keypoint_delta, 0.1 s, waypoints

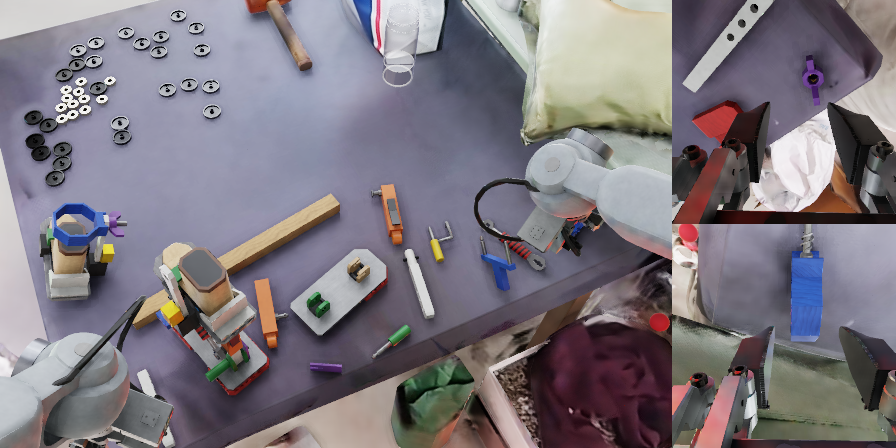R 393 935 635, 37 83 41, -74 0 67, 44. L -304 941 276, -18 98 11, -31 5 -95, 40. Camera 1030, 0 84 55, 100 0 0

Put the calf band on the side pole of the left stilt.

R499499501502500498495499504 L495509504505500488494503491
